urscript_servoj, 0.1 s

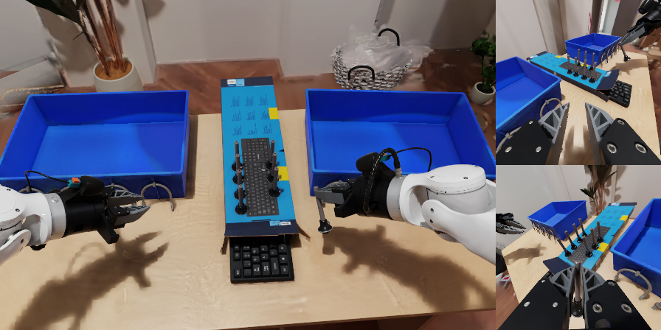R joints -1 -28 -25 -92 94 13 19, 513 -147 156, 47 68 -57, 66 -69 -29, 8. L joints 35 -20 -13 -90 -62 7 -30, 500 200 150, 50 -69 -52, -81 -59 0, 22. Camera 81 -5 796, 62 0 -78, 0 -100 0
servoj([-0.0254, -0.4928, -0.4418, -1.5998, 1.6377, 0.2183, 0.3330]) # right
rq_move(230) # right
servoj([0.6165, -0.3533, -0.2221, -1.5775, -1.0748, 0.1156, -0.5291]) # left
rq_move(187) # left

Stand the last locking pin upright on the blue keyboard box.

servoj([-0.1078, -0.5371, -0.4329, -1.5500, 1.5933, -0.0025, 0.3698]) # right
rq_move(255) # right
rq_move(185) # left
